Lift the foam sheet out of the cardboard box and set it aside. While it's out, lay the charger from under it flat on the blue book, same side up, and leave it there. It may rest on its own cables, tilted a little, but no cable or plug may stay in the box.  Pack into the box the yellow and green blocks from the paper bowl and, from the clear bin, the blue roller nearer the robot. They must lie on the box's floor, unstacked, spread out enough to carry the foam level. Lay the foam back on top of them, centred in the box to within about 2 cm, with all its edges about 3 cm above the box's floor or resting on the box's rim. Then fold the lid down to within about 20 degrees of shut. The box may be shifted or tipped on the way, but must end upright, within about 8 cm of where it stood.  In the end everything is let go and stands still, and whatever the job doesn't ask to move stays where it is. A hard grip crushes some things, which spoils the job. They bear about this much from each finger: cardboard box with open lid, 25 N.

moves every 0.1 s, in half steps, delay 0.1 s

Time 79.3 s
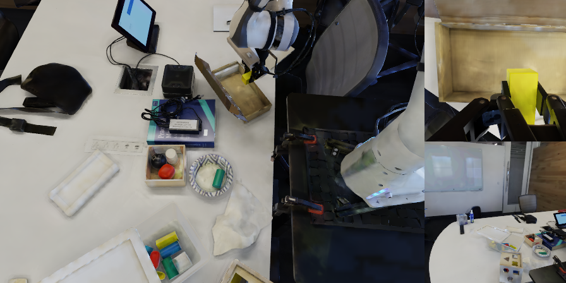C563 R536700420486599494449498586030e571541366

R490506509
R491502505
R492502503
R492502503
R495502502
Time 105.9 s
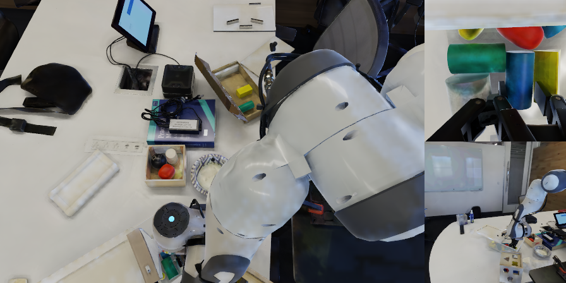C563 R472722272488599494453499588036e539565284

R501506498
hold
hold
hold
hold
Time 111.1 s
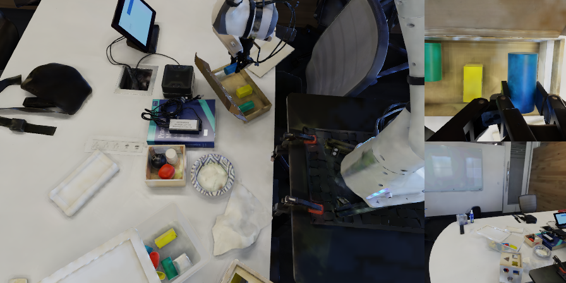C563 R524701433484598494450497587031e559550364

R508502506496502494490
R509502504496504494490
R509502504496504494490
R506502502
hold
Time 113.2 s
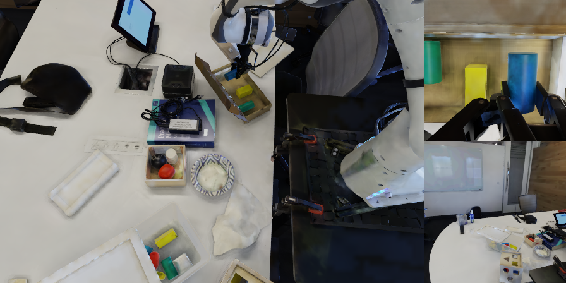C563 R525710432489599491451503587031e556557366

R483554510504502506490
R483546510503502508490
R483542510503502508490
R483542508504500506490
R485532509506500507490
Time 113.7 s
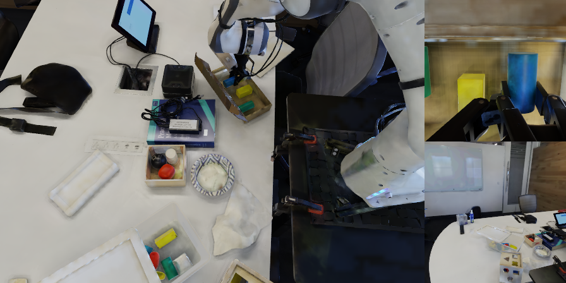C563 R524720431489599490452503587031e554565369

R488522508506500507490
R489512506504500506490
R491506507503500508490
R491504507503500508518
R491504505503500508518
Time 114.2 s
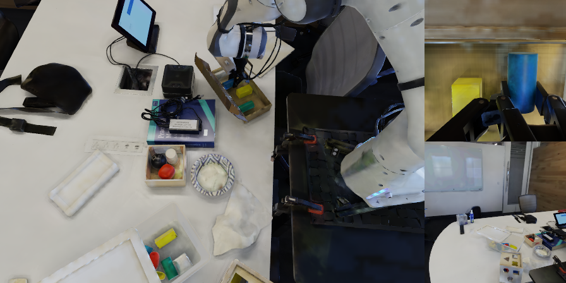C563 R523723432489599491452502588031e553567369

R494504504502498505518
R495502502501498503511
hold
hold
hold
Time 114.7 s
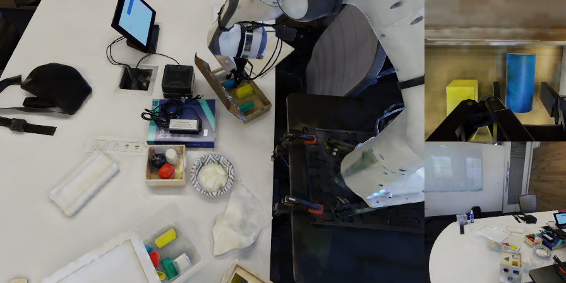C563 R522723432486599492451500587049e554568371

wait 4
R504486500
R508472497
R511458496
R513446495
R520420494
R526400490
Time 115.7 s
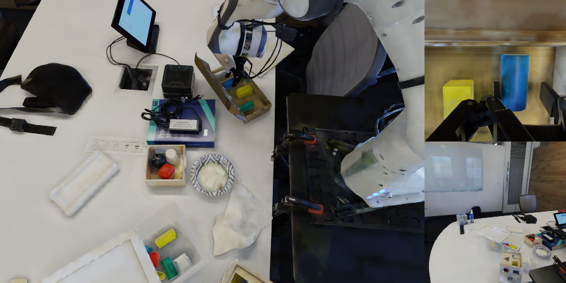C563 R521720434486599493452499588049e555565370

R537364490496506498500
R542336488492512499500
R559346500483548499509
R572368510473584501509
R583408521466614503507
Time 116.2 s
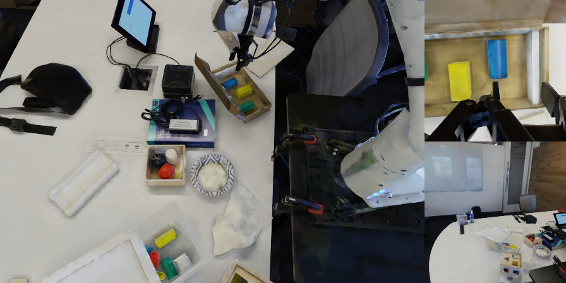C563 R525700439483598495463498593054e559553366

R585442526463630504500
R580462531463638506508
R574470535463640506508
R566470539462640507506
R561468544464642508500
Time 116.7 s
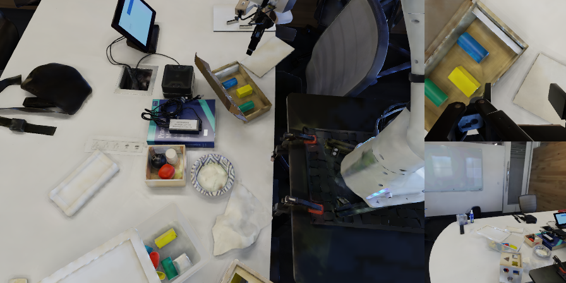C563 R540691449474597495540516590066e565547367

R557468549464642508508
R557470553463642510508
R562482553465640515508
R567494556470640520500
R586530548479636532500
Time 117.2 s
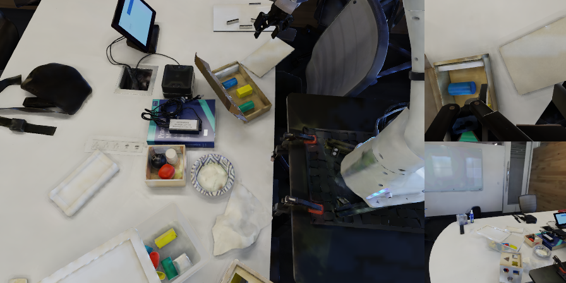C563 R553686459466594504592532522074e569547370

R602562542491632542500
R610588528501616544500
R609598515507598544500
R587584510510574537500
R568564510511558529500
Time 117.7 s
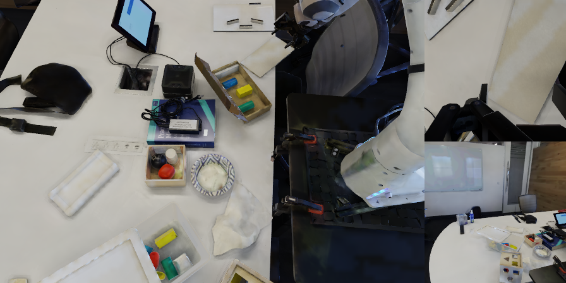C563 R571699467456583533570555455074e576554379

R531530509508534521500
R505506509505516513500
R488490508503506508500
R483484508501502507500
R486484507502500505500
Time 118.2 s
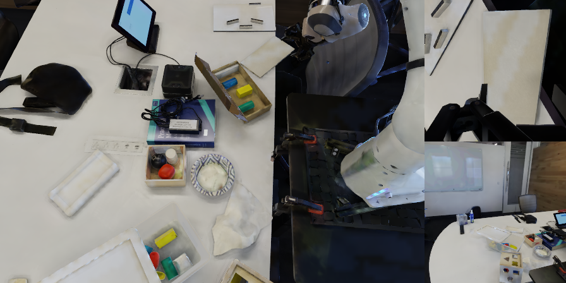C563 R579707468457578545555563445074e581559384

R489486504
R493486501
R496488500
R496490498
R499492497
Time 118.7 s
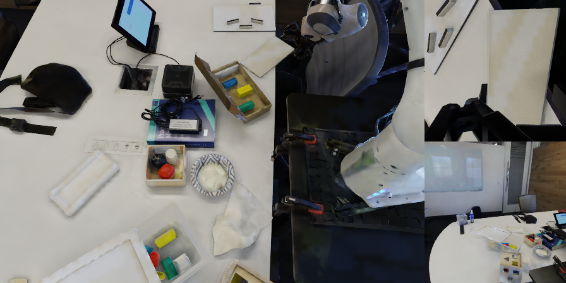C563 R578706469456577546554564445074e581559384

R500496496
R502498494
R503498493
R502500494
R502498496
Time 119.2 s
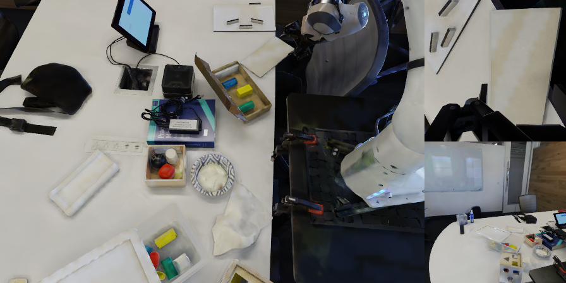C563 R578705469455577546554564445074e581558384

hold
hold
hold
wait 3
R494532504
R491560507
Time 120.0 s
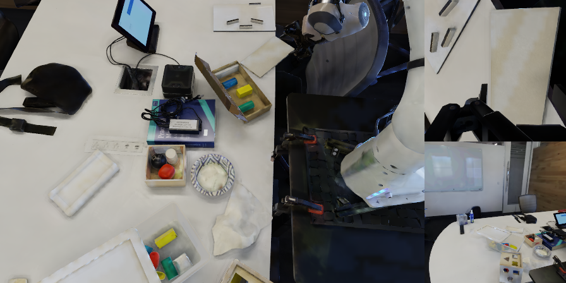C563 R578705468455577546553564445074e581558384

R488590512
R487612520
R486610531
R486600537
R483582543504498495500
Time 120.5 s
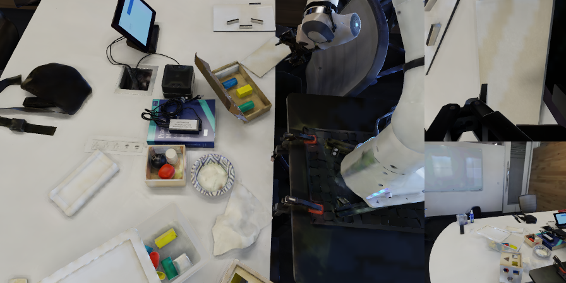C563 R574716468454577545552564443074e580566387

R482568547504498495500
R482562547504500495500
R483560545
R491552535
R498542525
